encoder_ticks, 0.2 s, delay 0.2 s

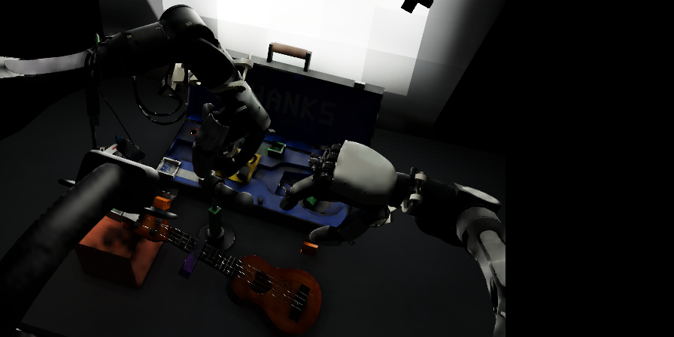R joints -35 -72 101 -56 95 -1, 384 -108 172, -71 56 -43, 24 76 60, 48, tips -48 -108 67, -47 -34 73, -30 -74 2, -42 -74 -12, -52 -71 -29. L joints 7 -87 93 0 64 57, 432 47 173, -66 6 -75, 67 -40 -62, 47, tips 9 -105 79, 10 -33 81, 18 -73 14, 36 -72 6, 55 -70 -2. Camera -148 -204 938, 60 20 -77, 31 -95 0
1646,1228,3197,1413,3124,2036,48,-48,-108,67,-47,-34,73,-30,-74,2,-42,-74,-12,-52,-71,-29,2130,1054,3102,2051,2771,2698,47,9,-105,79,10,-33,81,18,-73,14,36,-72,6,55,-70,-2

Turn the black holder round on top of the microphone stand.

1646,1228,3197,1413,3124,2036,45,-48,-109,67,-47,-33,73,-30,-74,2,-42,-74,-12,-52,-71,-29,2154,1086,3030,2078,2741,2646,45,9,-105,79,10,-33,81,18,-73,14,36,-72,6,55,-70,-2
